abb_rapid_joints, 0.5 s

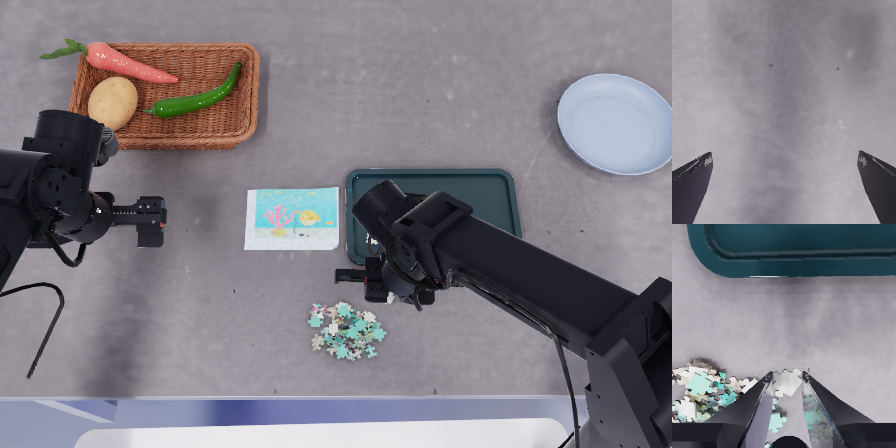R joints 37 100 67 -51 -3 40, 253 -97 37, 2 10 -100, -4 -99 -10, 17. L joints -7 86 73 -62 -2 -7, 312 264 139, 24 0 -97, -1 -100 0, 87. Camera -4 -3 848, 41 -2 -91, -3 -100 1
T_ROB_R: MoveAbsJ [37.2,100.2,66.6,-50.8,-2.9,39.6], vmax, fine, tool0;
T_ROB_R: g_MoveTo 17.4;
T_ROB_L: MoveAbsJ [-6.9,86.2,72.9,-62.3,-2.4,-7.4], vmax, fine, tool0;
T_ROB_L: g_MoveTo 86.9;

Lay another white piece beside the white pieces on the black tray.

T_ROB_R: MoveAbsJ [30.4,110.2,79.4,-56.9,-1.6,37.4], vmax, fine, tool0;
T_ROB_R: g_MoveTo 16.4;
T_ROB_L: g_MoveTo 87.8;
